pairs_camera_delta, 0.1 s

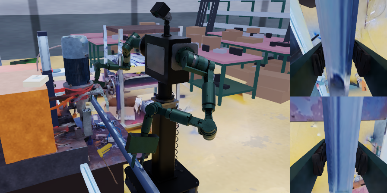R -451 25 2225, -18 98 12, -90 -11 -43, 36. L -42 343 1281, -23 94 23, 90 11 42, 36. Base. Camera 904, 0 -94 -34

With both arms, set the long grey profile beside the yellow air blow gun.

R: position x=-33 y=+2 z=-20 rotation rx=-0.8 ry=-2.6 rz=+1.9 grip=-36 | L: position x=-2 y=+8 z=-4 rotation rx=-0.6 ry=-2.6 rz=+2.0 grip=-36 | base forward=+0 left=+0 turn_left=+0.1
